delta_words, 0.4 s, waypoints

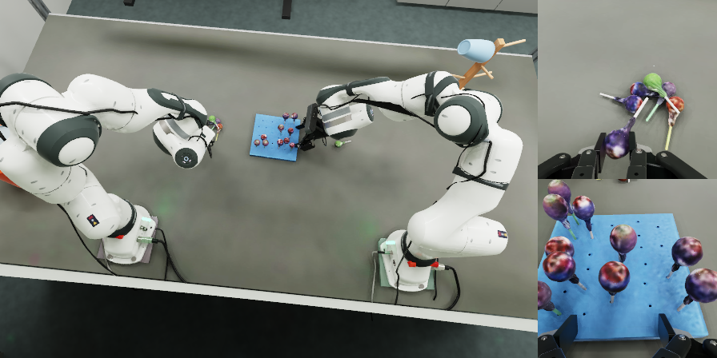R 134 1185 620, -66 74 11, 16 -1 99, 84. L -268 1151 600, -8 78 62, 99 1 11, 27. Camera 1206, 2 94 34, 100 -2 0

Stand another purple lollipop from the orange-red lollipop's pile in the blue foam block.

R right 2 down 19 near 1 tipaway 0 open 1 L right 2 up 7 away 3 tipaway 1 close 27
